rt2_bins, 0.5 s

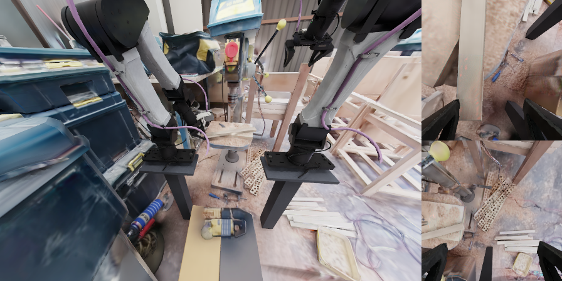R 281 -271 334, 45 3 -89, 1 -100 -2, 90. L 172 127 57, 9 -47 -88, -95 -30 7, 64. Camera -324 14 376, 81 12 -58, 11 -99 -6

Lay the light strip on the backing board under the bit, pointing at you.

0 128 128 128 128 128 128 0 128 128 129 127 129 128 72
